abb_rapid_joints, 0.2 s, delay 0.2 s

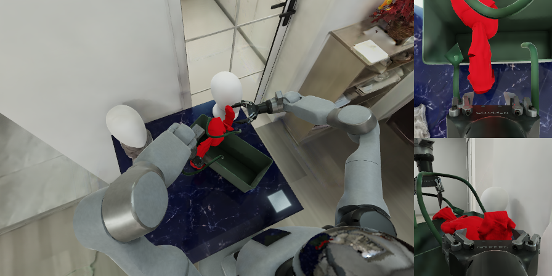R joints -161 -46 80 52 107 34 -70, 611 -190 236, 26 96 -13, 96 -26 0, 88. L joints 110 80 -53 -99 -115 32 24, 466 71 228, 8 -15 -98, -90 -43 -1, 60. Camera 136 164 1109, 42 -19 -89, -42 -91 0
T_ROB_R: MoveAbsJ [-161.5,-46.4,79.6,51.9,107.4,33.6,-69.8], vmax, fine, tool0;
T_ROB_R: g_MoveTo 88.1;
T_ROB_L: MoveAbsJ [110.4,80.2,-52.5,-99.3,-115.1,31.8,24.2], vmax, fine, tool0;
T_ROB_L: g_MoveTo 59.8;

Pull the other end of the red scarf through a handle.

T_ROB_R: MoveAbsJ [-160.7,-43.3,78.9,54.2,106.7,34.6,-70.8], vmax, fine, tool0;
T_ROB_R: g_MoveTo 88.4;
T_ROB_L: MoveAbsJ [105.1,79.5,-52.9,-99.3,-114.0,34.9,29.3], vmax, fine, tool0;
T_ROB_L: g_MoveTo 60.8;
